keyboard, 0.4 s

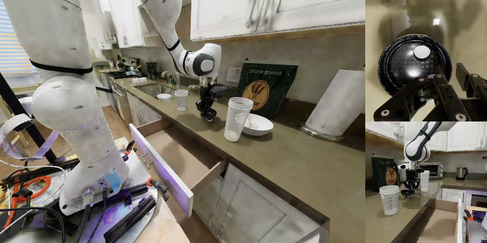R 127 310 614, -2 100 -1, -77 -3 -64, 24. Camera 855, 0 51 86, 100 0 0

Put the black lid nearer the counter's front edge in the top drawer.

> w1 x24
